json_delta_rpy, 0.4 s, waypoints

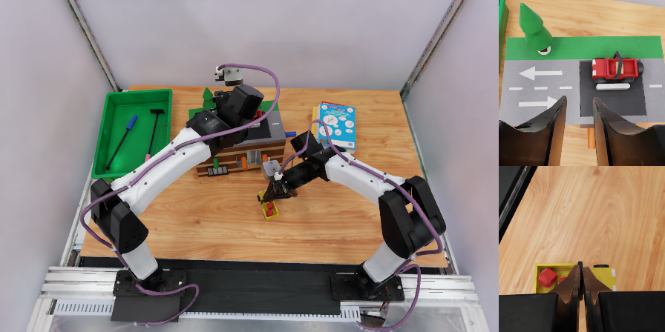R 223 -20 122, -29 84 -47, 94 34 3, 5. L 394 78 293, 88 11 -45, 13 -99 2, 24. Camera -164 19 960, 51 1 -86, 2 -100 0

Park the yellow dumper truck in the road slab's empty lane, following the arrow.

{"right": {"position": {"x": 27.4, "y": -38.7, "z": 102.0}, "rotation": {"roll": 1.6, "pitch": 2.0, "yaw": -36.8}, "grip": 0.00}, "left": {"position": {"x": -57.6, "y": 72.9, "z": 27.8}, "rotation": {"roll": -4.6, "pitch": -0.2, "yaw": -2.3}, "grip": 0.27}}
